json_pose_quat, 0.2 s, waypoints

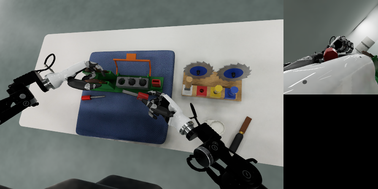R 342 -15 223, 31 81 50, 71 15 -69, 25, tips -36 122 221, -31 164 205, -40 120 159, -60 125 150, -80 130 142. L 383 131 244, -20 -95 -23, 97 -22 5, 28, tips 36 123 223, 32 168 208, 41 123 159, 61 128 151, 82 135 145. Camera 228 -136 745, 22 23 -95, 14 -97 -20
{"right": {"position": [0.342, -0.015, 0.223], "rotation": [0.757, -0.496, -0.070, -0.420], "gripper": 0.025, "thumb": [-0.036, 0.122, 0.221], "index": [-0.031, 0.164, 0.205], "middle": [-0.040, 0.120, 0.159], "ring": [-0.060, 0.125, 0.150], "little": [-0.080, 0.130, 0.142]}, "left": {"position": [0.383, 0.131, 0.244], "rotation": [0.405, 0.622, 0.478, -0.470], "gripper": 0.028, "thumb": [0.036, 0.123, 0.223], "index": [0.032, 0.168, 0.208], "middle": [0.041, 0.123, 0.159], "ring": [0.061, 0.128, 0.151], "little": [0.082, 0.135, 0.145]}}

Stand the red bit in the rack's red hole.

{"right": {"position": [0.339, -0.030, 0.226], "rotation": [0.750, -0.502, -0.094, -0.421], "gripper": 0.000}, "left": {"position": [0.384, 0.148, 0.248], "rotation": [0.406, 0.618, 0.501, -0.450], "gripper": 0.034}}
